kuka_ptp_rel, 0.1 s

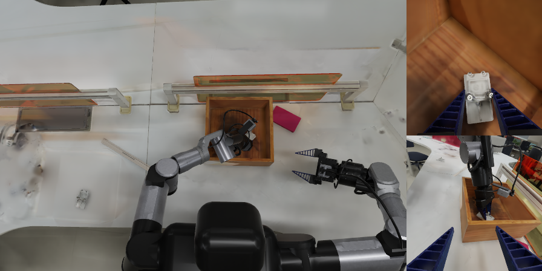R joints -20 -91 51 -81 2 -69 -53, 312 -302 233, 25 91 -34, 96 -17 24, 71. L joints -72 12 -79 -54 61 35 67, 458 -133 46, 34 -47 -81, -72 -68 10, 46. Camera 139 -10 1406, 24 6 -97, 1 -100 -6

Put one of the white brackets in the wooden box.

R: GRIP(72.0)
L: PTP_REL {A1 0.27, A2 -0.53, A3 -0.05, A4 1.08, A5 0.39, A6 -0.52, A7 0.83}
L: GRIP(0.0)
